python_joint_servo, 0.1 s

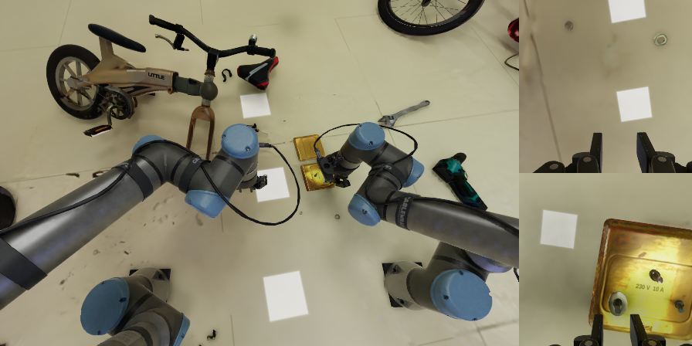R joints -42 -96 -127 -48 89 -59, 383 -225 54, -1 0 -100, 95 30 -1, 26. L joints -120 -90 -117 -64 90 -30, 316 107 146, 0 0 -100, -1 -100 0, 32. Camera 108 74 817, 37 -2 -93, -2 -100 1
right.servo_j([-0.735, -1.678, -2.225, -0.841, 1.560, -1.037])
right.gripper.move(0.026)
left.servo_j([-2.102, -1.579, -2.039, -1.124, 1.569, -0.526])
left.gripper.move(0.032)

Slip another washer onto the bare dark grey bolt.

right.servo_j([-0.814, -1.586, -2.236, -0.916, 1.555, -1.003])
left.servo_j([-2.217, -1.679, -1.973, -1.090, 1.567, -0.605])
